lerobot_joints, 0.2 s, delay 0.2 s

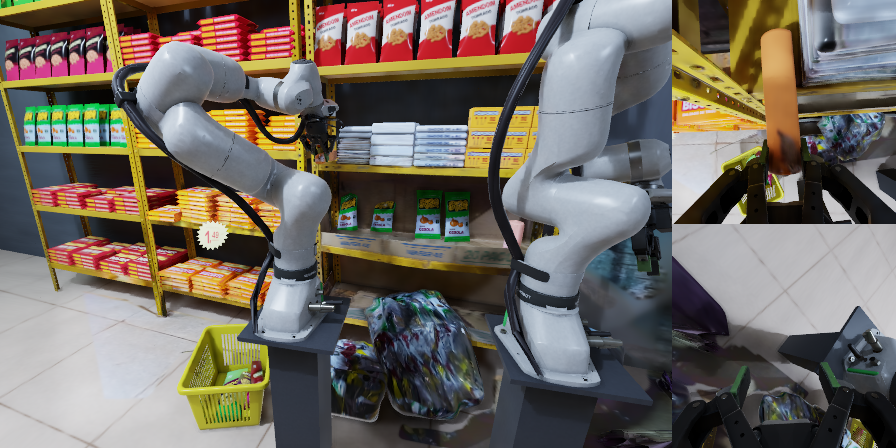R joints -49 -14 0 -157 -26 120 104, 131 -578 682, -50 -1 -87, -64 68 36, 82. L joints -42 -59 40 -150 45 123 -19, 430 347 925, 48 -2 -88, -10 -99 -3, 38. Camera -731 19 1032, 93 22 -29, 23 -97 -1
{"right_j1.pos": -48.7, "right_j2.pos": -14.1, "right_j3.pos": 0.1, "right_j4.pos": -157.0, "right_j5.pos": -26.4, "right_j6.pos": 120.0, "right_j7.pos": 104.2, "right_grip.pos": 91, "left_j1.pos": -42.4, "left_j2.pos": -58.7, "left_j3.pos": 39.9, "left_j4.pos": -149.7, "left_j5.pos": 45.0, "left_j6.pos": 123.1, "left_j7.pos": -18.8, "left_grip.pos": 42}

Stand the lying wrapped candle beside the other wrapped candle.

{"right_j1.pos": -48.7, "right_j2.pos": -14.1, "right_j3.pos": 0.1, "right_j4.pos": -157.0, "right_j5.pos": -26.4, "right_j6.pos": 120.0, "right_j7.pos": 104.2, "right_grip.pos": 91, "left_j1.pos": -38.5, "left_j2.pos": -67.1, "left_j3.pos": 36.0, "left_j4.pos": -154.3, "left_j5.pos": 43.9, "left_j6.pos": 118.0, "left_j7.pos": -17.9, "left_grip.pos": 28}
